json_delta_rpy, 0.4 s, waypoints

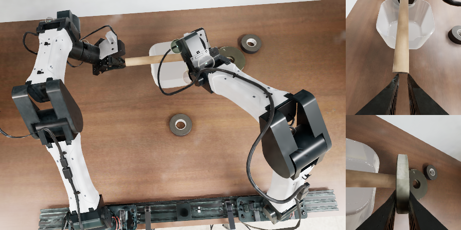R 481 -104 104, 66 -28 -70, 6 -91 41, 17. L 484 182 90, 5 -70 -72, -100 -8 1, 15. Camera 60 30 791, 31 -1 -95, -7 -100 -1

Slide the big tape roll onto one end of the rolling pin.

{"right": {"position": {"x": -6.0, "y": 3.7, "z": -0.5}, "rotation": {"roll": 11.8, "pitch": 1.7, "yaw": 1.6}, "grip": 0.00}, "left": {"position": {"x": 0.0, "y": 0.1, "z": 0.0}, "rotation": {"roll": 0.0, "pitch": 0.0, "yaw": 0.1}, "grip": 0.15}}
